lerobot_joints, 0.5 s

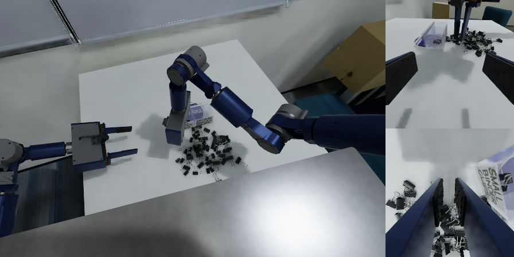R joints -51 104 55 -75 14 111 -24, 452 -48 54, 3 4 -100, 91 -41 1, 14. L joints -94 -86 98 -103 -70 81 69, 464 124 85, 11 -93 -35, -99 -12 0, 86. Torso joints 495. Base. Head -14 58. Camera 117 -14 655, 51 -13 -85, -24 -97 0
{"right_j1.pos": -51.0, "right_j2.pos": 103.6, "right_j3.pos": 54.6, "right_j4.pos": -75.4, "right_j5.pos": 14.3, "right_j6.pos": 111.3, "right_j7.pos": -24.1, "right_grip.pos": 16, "left_j1.pos": -93.8, "left_j2.pos": -86.0, "left_j3.pos": 98.2, "left_j4.pos": -103.3, "left_j5.pos": -70.0, "left_j6.pos": 81.2, "left_j7.pos": 68.9, "left_grip.pos": 100, "t1.pos": 494.8, "forward.pos": 0.0, "left.pos": 0.0, "turn_left.pos": 0.0, "pan.pos": -14.0, "tilt.pos": 58.0}

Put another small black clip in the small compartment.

{"right_j1.pos": -52.4, "right_j2.pos": 104.4, "right_j3.pos": 53.5, "right_j4.pos": -75.0, "right_j5.pos": 13.3, "right_j6.pos": 111.3, "right_j7.pos": -22.4, "right_grip.pos": 18, "left_j1.pos": -93.8, "left_j2.pos": -86.0, "left_j3.pos": 98.2, "left_j4.pos": -103.3, "left_j5.pos": -70.0, "left_j6.pos": 81.2, "left_j7.pos": 68.9, "left_grip.pos": 100, "t1.pos": 494.8, "forward.pos": 0.0, "left.pos": 0.0, "turn_left.pos": 0.0, "pan.pos": -14.0, "tilt.pos": 57.9}
